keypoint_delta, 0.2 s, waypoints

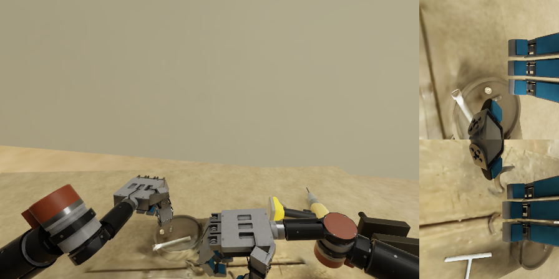R 49 492 345, 3 100 8, 80 3 -60, 11, tips -98 -68 135, -92 -100 129, -57 -101 111, -32 -116 106. L -156 466 519, 0 100 -3, -40 2 92, 22, tips -99 69 133, -92 104 129, -65 117 125, -37 128 117. Base. Camera 547, 0 35 94, 100 0 0

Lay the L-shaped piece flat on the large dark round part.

R465474566501486551479498545t500500500i499499501m500499501r500499501 L500499501499501503502500495t500501499i500499499m500499499r500499499 B500500500
